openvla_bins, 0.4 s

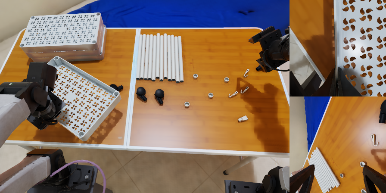R 376 -157 686, -12 -22 97, 49 84 25, 72. L -316 63 678, -27 27 92, 57 -73 38, 2. Camera 704, -5 -50 -87

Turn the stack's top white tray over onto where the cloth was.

159 125 149 91 166 116 205 121 139 162 127 124 121 0
